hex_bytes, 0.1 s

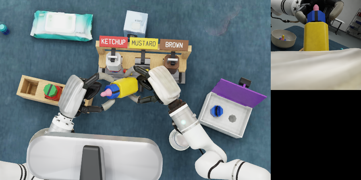R -19 935 186, -99 13 -9, -13 -36 92, 44, tips -19 92 124, -34 133 146, -32 81 87, -42 81 67, -56 83 55. L -66 877 159, 99 11 9, -3 -50 87, 47, tips -3 90 126, 12 135 147, 18 80 84, 35 78 77, 50 82 63. Camera 1124, 0 98 18, 100 0 0

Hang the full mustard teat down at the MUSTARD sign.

8007FA802800800800FFF8008008008008008008008008008008008008008008007FC8017FB8008008007A4800800800800800800800800800800800800800800800
